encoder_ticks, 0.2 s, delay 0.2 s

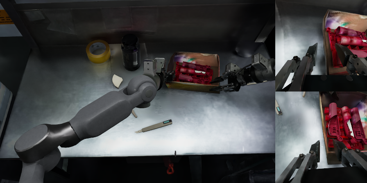R joints -132 -49 57 54 82 19 -60, 626 -281 63, 18 62 -76, 98 -16 10, 33. L joints -4 -77 45 -73 -98 21 -38, 712 -109 48, 68 -40 -61, -28 -92 29, 42. Camera 152 3 851, 49 3 -87, 2 -100 -3
543,1491,2692,2661,2985,2269,1369,33,2007,1175,2560,1223,934,2292,1612,42

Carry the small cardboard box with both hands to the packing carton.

533,1485,2694,2659,2987,2270,1379,28,1989,1158,2592,1262,923,2273,1635,41
